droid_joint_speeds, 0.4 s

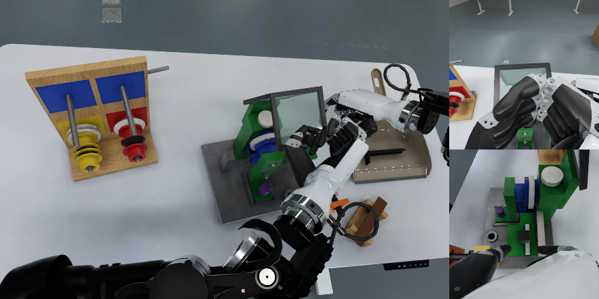R joints 82 -38 -23 79 -57 -3 -5, 446 -150 180, -12 63 -77, 98 19 0, 34, tips -34 97 197, -37 155 216, -44 110 161, -64 116 153, -85 122 146. L joints -39 4 -21 -114 -123 -41 -21, 381 -37 314, 87 11 -47, 12 -99 0, 0, tips 41 119 192, 43 156 203, 46 120 151, 68 124 144, 89 128 137. Camera 146 195 762, 39 -19 -90, -7 -98 18

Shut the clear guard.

[0.00, 0.00, 0.00, 0.00, 0.00, 0.00, 0.00, 0.60, 0.000, 0.000, 0.000, 0.000, 0.000, 0.000, 0.000, 0.000, 0.000, 0.000, 0.000, 0.000, 0.000, 0.000, 0.000, 0.12, -0.03, 0.13, 0.05, 0.09, -0.04, 0.11, 1.00, 0.000, 0.000, 0.000, 0.000, 0.000, 0.000, 0.000, 0.000, 0.000, 0.000, 0.000, 0.000, 0.000, 0.000, 0.000]
